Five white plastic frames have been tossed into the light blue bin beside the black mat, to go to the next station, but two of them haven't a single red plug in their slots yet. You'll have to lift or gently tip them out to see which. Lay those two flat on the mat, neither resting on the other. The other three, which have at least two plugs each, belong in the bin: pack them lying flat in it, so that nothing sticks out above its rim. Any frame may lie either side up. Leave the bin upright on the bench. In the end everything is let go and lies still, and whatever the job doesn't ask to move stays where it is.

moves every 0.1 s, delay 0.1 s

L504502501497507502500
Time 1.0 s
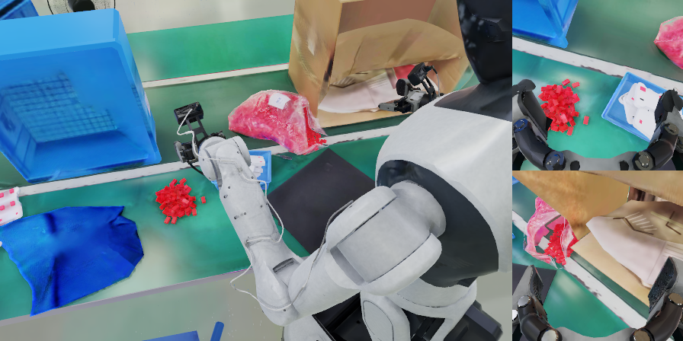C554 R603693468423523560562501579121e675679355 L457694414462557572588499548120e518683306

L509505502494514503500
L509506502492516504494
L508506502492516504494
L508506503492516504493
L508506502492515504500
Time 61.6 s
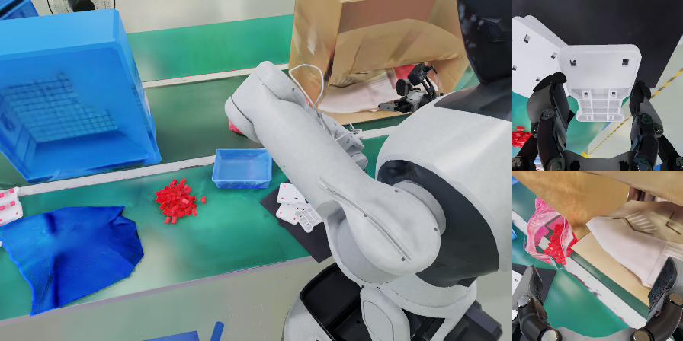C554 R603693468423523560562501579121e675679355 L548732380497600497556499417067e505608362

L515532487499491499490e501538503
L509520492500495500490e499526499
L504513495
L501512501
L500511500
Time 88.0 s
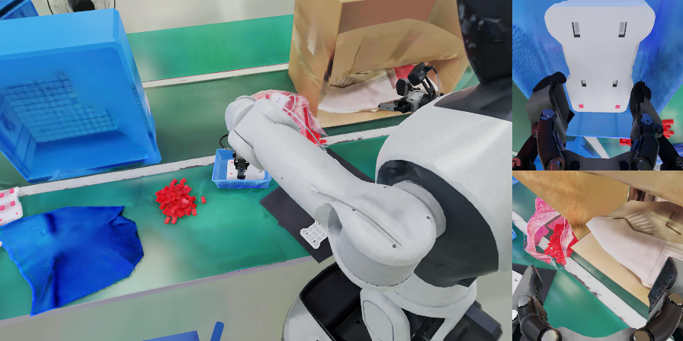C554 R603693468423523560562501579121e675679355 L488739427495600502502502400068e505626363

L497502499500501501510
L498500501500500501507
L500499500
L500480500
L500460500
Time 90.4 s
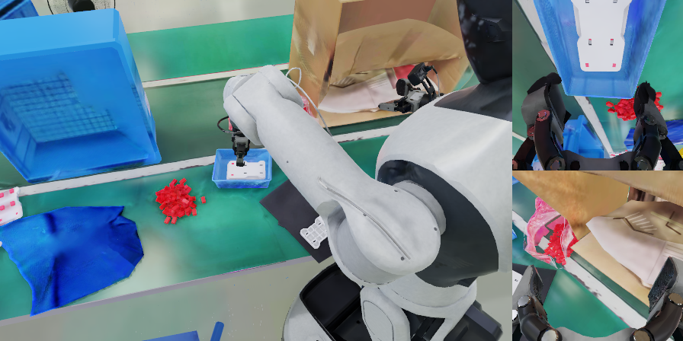C554 R603693468423523560562501579121e675679355 L487719427494600501502502400076e504607362

done
